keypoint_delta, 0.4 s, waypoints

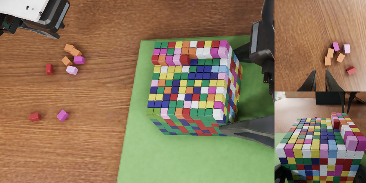R -151 670 336, -98 14 17, 17 0 99, 81. L -371 662 459, 30 95 -10, -45 4 -89, 12. Camera 698, -33 83 44, 93 37 0

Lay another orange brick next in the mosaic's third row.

R500500500501499505499500496 L500512495503497495499500488
